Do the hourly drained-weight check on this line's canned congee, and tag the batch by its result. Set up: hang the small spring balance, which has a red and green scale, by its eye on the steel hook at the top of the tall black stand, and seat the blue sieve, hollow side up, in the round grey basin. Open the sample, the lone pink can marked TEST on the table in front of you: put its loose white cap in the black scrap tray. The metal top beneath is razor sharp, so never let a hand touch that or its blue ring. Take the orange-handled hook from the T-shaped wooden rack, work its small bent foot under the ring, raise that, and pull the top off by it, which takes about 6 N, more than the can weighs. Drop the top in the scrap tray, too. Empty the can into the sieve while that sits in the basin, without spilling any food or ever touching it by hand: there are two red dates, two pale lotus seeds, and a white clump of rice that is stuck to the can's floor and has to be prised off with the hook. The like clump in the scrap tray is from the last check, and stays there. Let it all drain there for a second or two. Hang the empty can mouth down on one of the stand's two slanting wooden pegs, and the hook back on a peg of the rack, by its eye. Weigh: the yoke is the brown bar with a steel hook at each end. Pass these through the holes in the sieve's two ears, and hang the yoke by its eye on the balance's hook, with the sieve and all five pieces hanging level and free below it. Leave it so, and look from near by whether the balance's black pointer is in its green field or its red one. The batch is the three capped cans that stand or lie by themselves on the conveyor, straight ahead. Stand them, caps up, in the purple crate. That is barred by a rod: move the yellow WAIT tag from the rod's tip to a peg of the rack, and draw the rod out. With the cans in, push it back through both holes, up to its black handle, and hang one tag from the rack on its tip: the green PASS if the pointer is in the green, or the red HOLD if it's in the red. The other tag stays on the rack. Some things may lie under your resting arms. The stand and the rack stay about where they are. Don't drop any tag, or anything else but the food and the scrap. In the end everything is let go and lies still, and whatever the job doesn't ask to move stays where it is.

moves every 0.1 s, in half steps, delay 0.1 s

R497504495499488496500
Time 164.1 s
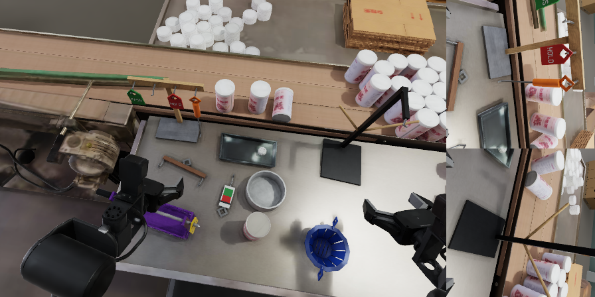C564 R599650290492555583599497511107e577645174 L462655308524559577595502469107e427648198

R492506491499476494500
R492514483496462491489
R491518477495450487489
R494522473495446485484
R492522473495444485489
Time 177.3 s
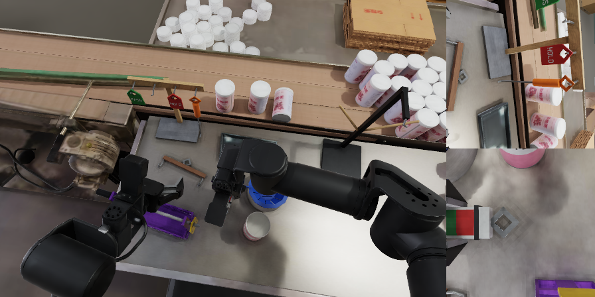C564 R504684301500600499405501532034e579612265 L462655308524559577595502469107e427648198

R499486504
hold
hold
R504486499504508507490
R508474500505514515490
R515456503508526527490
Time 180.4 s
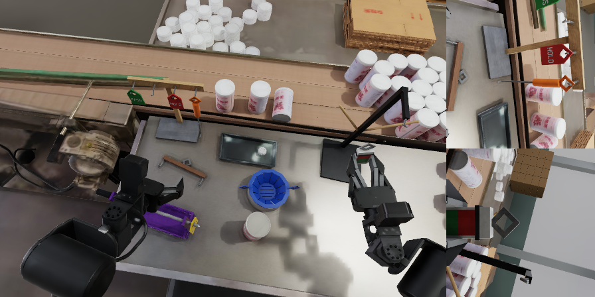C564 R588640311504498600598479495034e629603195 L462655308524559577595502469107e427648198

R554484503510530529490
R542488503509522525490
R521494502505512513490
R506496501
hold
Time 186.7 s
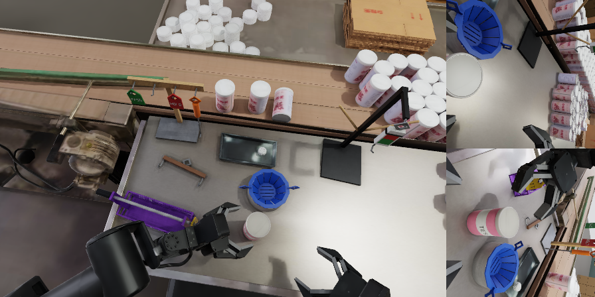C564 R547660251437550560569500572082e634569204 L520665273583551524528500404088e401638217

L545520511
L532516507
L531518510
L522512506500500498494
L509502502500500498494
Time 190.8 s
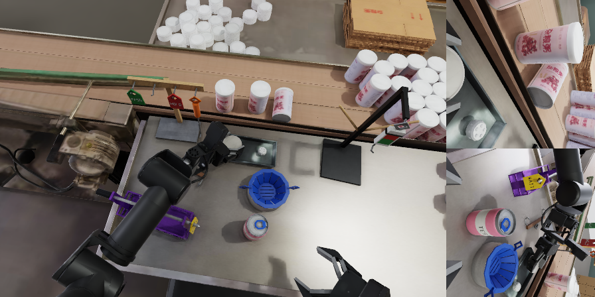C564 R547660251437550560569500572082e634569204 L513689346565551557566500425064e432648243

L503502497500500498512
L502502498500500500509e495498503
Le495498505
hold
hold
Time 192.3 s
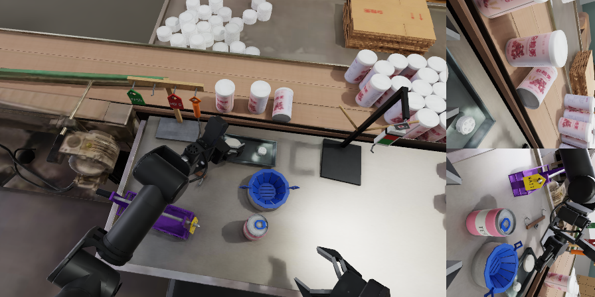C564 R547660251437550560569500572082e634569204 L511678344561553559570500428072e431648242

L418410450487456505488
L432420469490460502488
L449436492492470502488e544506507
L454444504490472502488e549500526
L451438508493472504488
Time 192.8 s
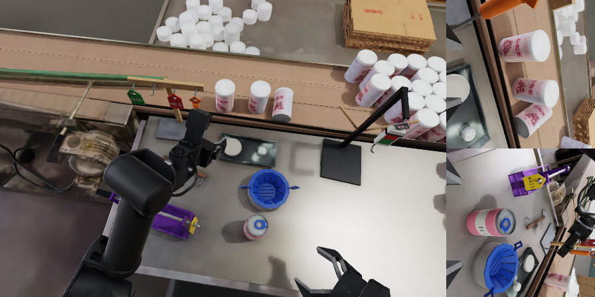C564 R547660251437550560569500572082e634569204 L494661337537563569589498454053e438651238

L461446517494474501488
L457454528495476503488
L460460531493478504492
L462462531495480503500
L467466527495480503495
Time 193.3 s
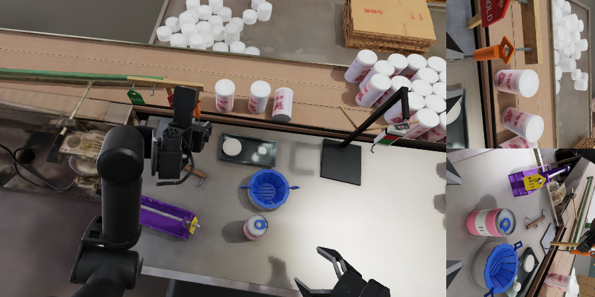C564 R547660251437550560569500572082e634569204 L485649341520568571597499474035e441647250

L473466526494480501500
L487480517496490499500e498486527
L497494507e486492511
hold
hold
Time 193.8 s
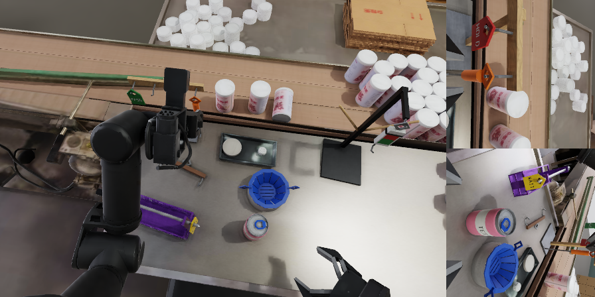C564 R547660251437550560569500572082e634569204 L480644345511570571599500484031e441644257

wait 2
L505518515
L509534533
L509544541498500502500e458486513
L508548545e445480522
L502532528
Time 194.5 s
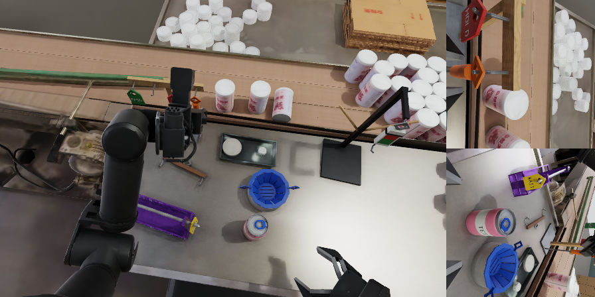C564 R547660251437550560569500572082e634569204 L482652353512570570599499484031e437642258

L504522518
L503522524e473482516
L499516516498498500469e474484514
L497506505498500502469
L502498502500500500481
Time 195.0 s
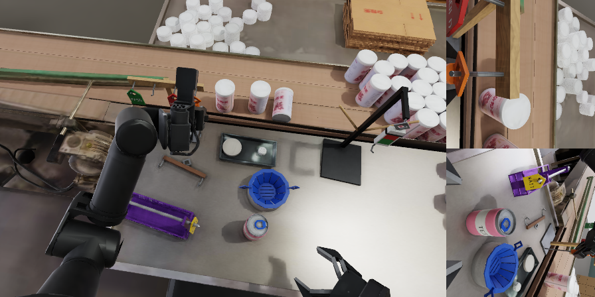C564 R547660251437550560569500572082e634569204 L482657357511571569599500485018e431639261

L500498502500500500482
L500498500500500500482
L500498500500500500482
L500494500
L500490500
L500482492
L499476484e484494501
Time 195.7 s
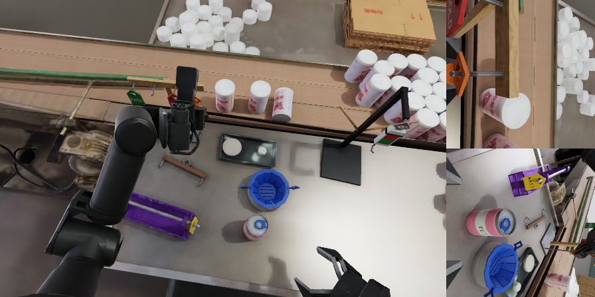C564 R547660251437550560569500572082e634569204 L482656356511571569599500484018e431639261

L497482476e476498493
L493492477
L497498478
L494490473
L491482467
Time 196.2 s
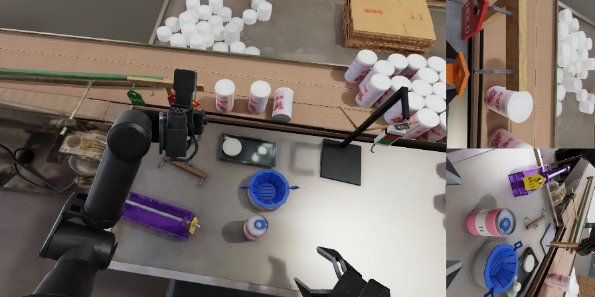C564 R547660251437550560569500572082e634569204 L482652350511571569599500484018e428639259

L494486481e484500493
L497494495e485496499
hold
hold
hold
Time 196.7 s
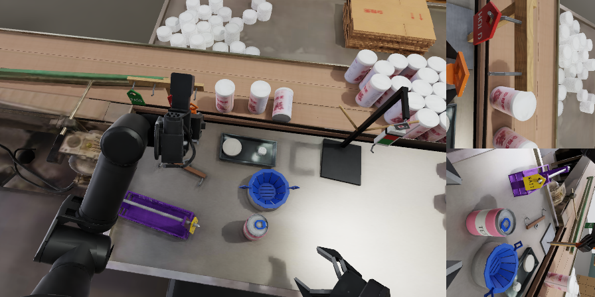C564 R547660251437550560569500572082e634570204 L481651347511571569599500484018e426640258

hold
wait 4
R489508504502508502500
R479518509504516501500
R466528513505528505500
R457534517508536507500
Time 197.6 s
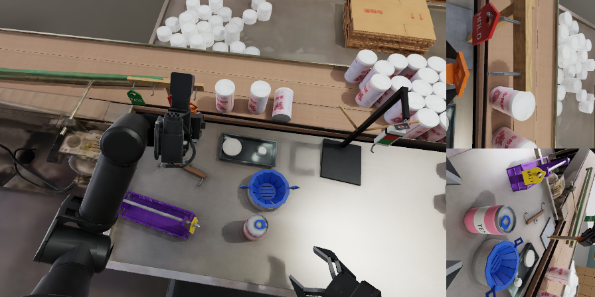C564 R545663253443548566575498566082e632579197 L481650347511571569599500484018e426640258

R445540520510544510500
R439548523512550510500
R443550518510546508500
R448544517508540509500
R462534514506530507500
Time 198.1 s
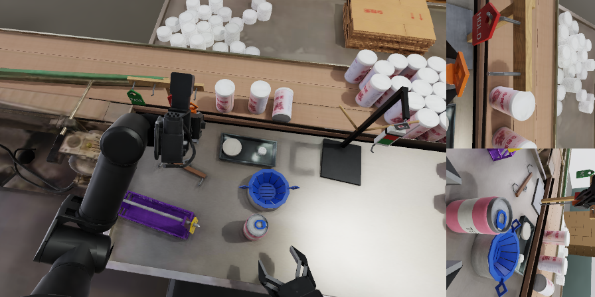C564 R531674258471537588595498532082e616616171 L481650347511571569599500484018e426640258

R469528509503522505500
R485514505502512502500
R494506499
hold
hold
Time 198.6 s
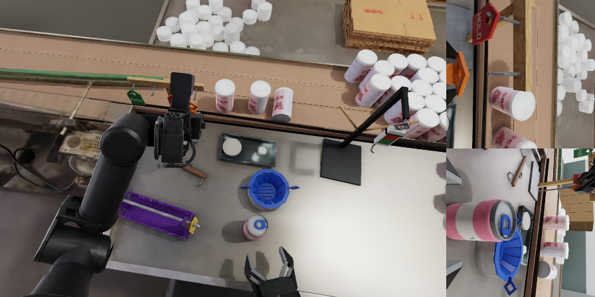C564 R527678260482534592598500519082e602628166 L481650347511571569599500484018e426640258

hold
R496508517
R491516535
R488520552
R488524560
R491522561
R491520555
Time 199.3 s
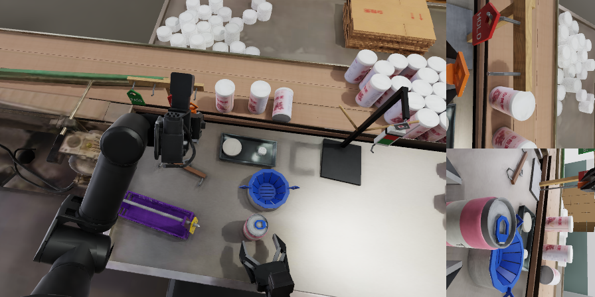C564 R523683271482534592598500519082e597634170 L481650347511571569599500484018e426640258

R495510534
R497508525
R497510525
R500506518500500498460
R502502508500500498460e491502496
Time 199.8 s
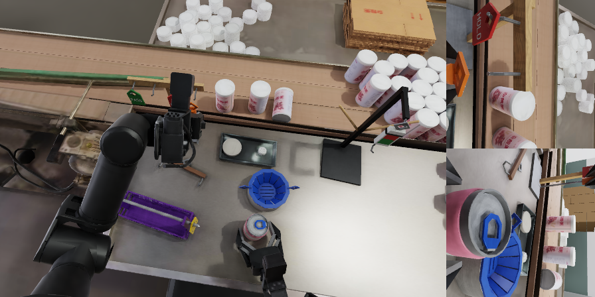C564 R522686278482534592598500519077e594638173 L481650347511571569599500484018e426640258

R500500502500500500460e492500491
R500500502500500500460
R500500502500500500460
R500498502500500500460
R500484500
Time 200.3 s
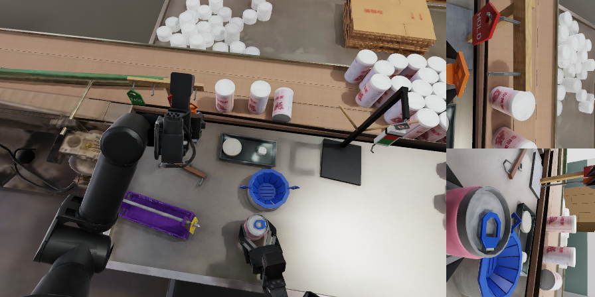C564 R522686278482534592598499520063e593638173 L481650347511571569599500484018e426640258

R500468500
R502458502
R503458503
R502474502
R500488502
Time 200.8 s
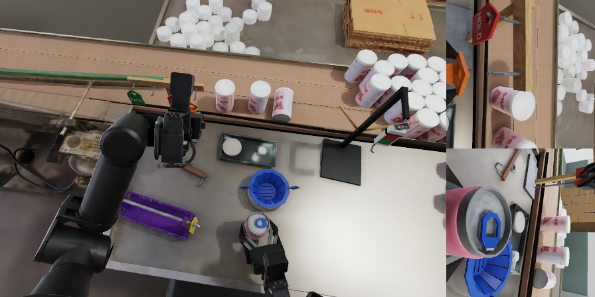C564 R522679278482535592598499520063e595637173 L481650347511571569599500484018e426639258

hold
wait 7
R492496502500488500490 L504492489500512500490
R482494502500478500490 L510482478500522500490
R469486507502464500490 L511464465502534502490
R457480507500452500490 L517454454500546502490e427450522
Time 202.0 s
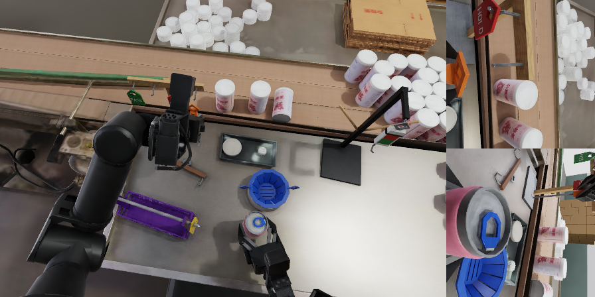C564 R519678278471535589595500531063e598636175 L483648343520571567596499473018e423637259

R453476510502446500490 L515444448502554502490e416432526
R451474510502444500490 L515444444503558503490
R457478509502444500490 L520444441501560504490
R461478508502444500490e518498557 L518440443502558502490
R477488509502456500490e510500545 L514450458504544499490e465450518
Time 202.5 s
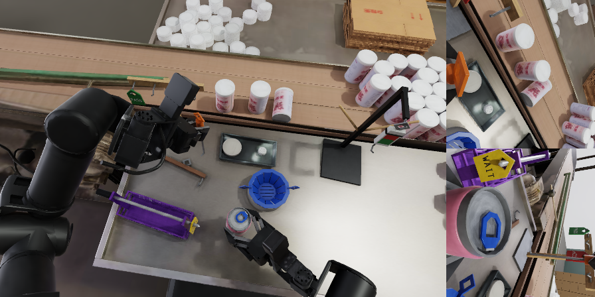C564 R505673278427535559563501578063e608633190 L490634326553572544565499424018e409624265

R488490513502470500490 L506464470504532501490e463452510
R490494508502472500490 L508476470501530504490
R489494504500472500490 L510476469500530502490
R491496504500472500490 L510478469502530502490e465452501
R491496504502472500490 L510480469502530502490e454440497
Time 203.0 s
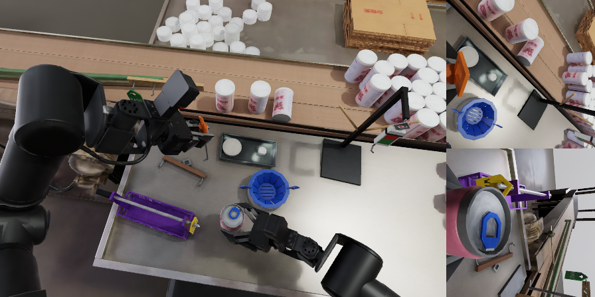C564 R502671279414535536539501592063e609633200 L493626317564571528540500409018e402613267

R489496504502472500490 L507482468501530504490
R489496504500472500490 L509482467500528502490
R491494504500460502490 L515474456500542502490
R490494502500448502490 L518470441500556502490e476438501
R493496508502444500490 L518470439502558502490e485448505
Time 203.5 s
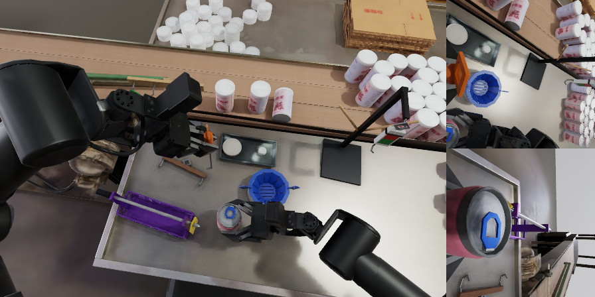C564 R500670278406534503504501600063e606634213 L497619306570571503504500400018e395601268

R493496508502444500490 L518476439501558504490
R493496508500444500490e446512581 L519478437500560502490
R495498507500444500490e436510581 L521478436500560500490
R494496509500448502490 L522482438500558502490
R496498509502448500490 L524482440500560502490
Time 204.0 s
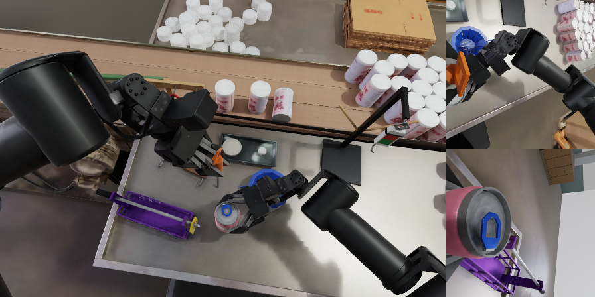C564 R499669277417534455453501588063e595636232 L501612288560572466451500413018e397594272

R495500505500460500490 L522482440500558500490
R493500506500470500490 L522484442498556500490
R497502503500484500490 L519494453498546500490
R495498503 L515506464500536500490
R500500500e511484514 L508528482500520500490
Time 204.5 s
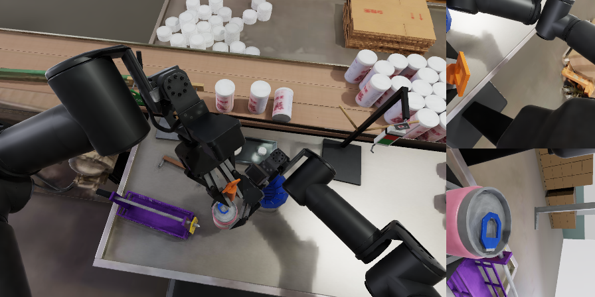C564 R498669278430534438434500575063e584634244 L505610276540572444419500441018e406595280

Re514482516 L505546493500506500490
R504504501 L502534498
L500514498
hold
hold
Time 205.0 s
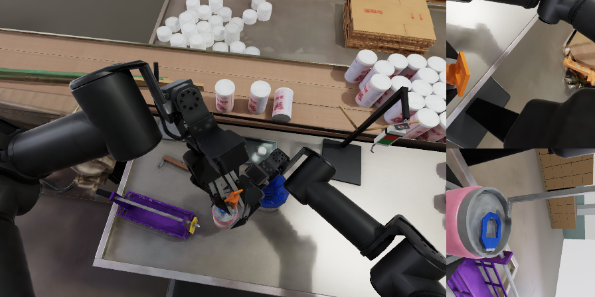C564 R498669278430534438434500575063e586632246 L505615274537573442416500446018e408598280

hold
L503514493
L506524489
L502526489
L499522496
L495514503
L494506509e492486500
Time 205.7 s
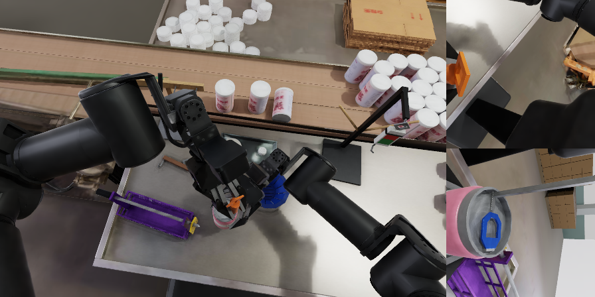C564 R498669278430534438434500575063e586632246 L506620273537573442416500446018e407599279

L491502514e492482500
L489502517
L495494505505500505490
L502488498509500506490
L506484491511500506490
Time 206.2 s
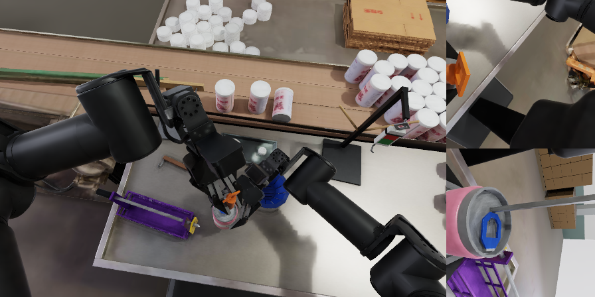C564 R498669278430534438434501575063e586632246 L505620275536574443416500446018e406597279

L506486491512500508490
L507488492512502508490
L505488493512502508490
L503490495512500508490e509462512
L503492495514500507490e506460511
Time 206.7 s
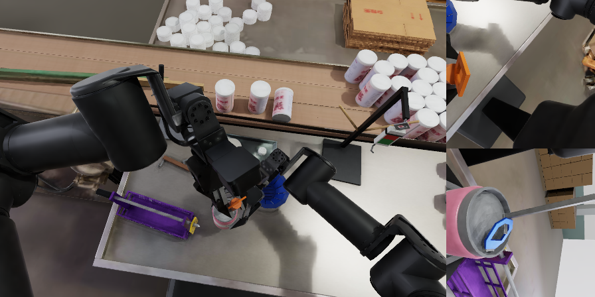C564 R498669278430534438434500575063e586632246 L506617273531582452416500446018e409591282

L500494498514500509490
L500496498512502508490
L503492495509502506490
L505488493507500505490
L506486491507500505490
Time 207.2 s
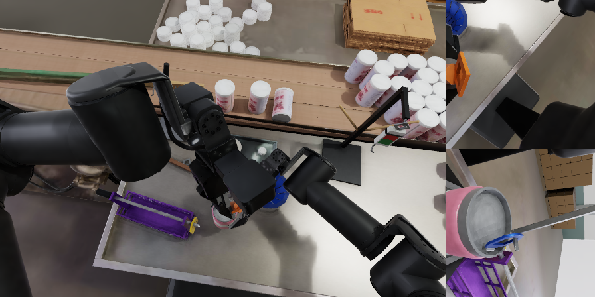C564 R498669278430534438434500575063e586632246 L506615272526588459416500446018e411585285

L506484489505500505490
L508482488505502503490
L508482490507502503490e512468508
L510468488507500503490e516458507
L507456486507500503490
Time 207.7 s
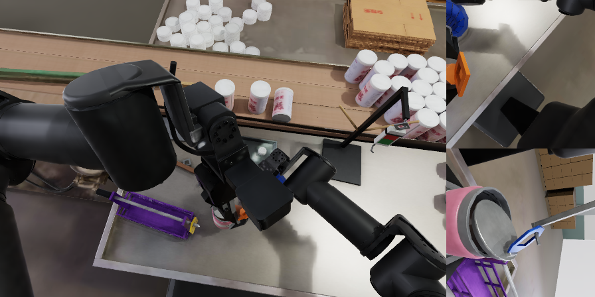C564 R498669278430534438434500575063e586632246 L508611270523590463416499446018e415579287

L509450486507500503490
L510450488505500503490
L507468492
L504488499
hold
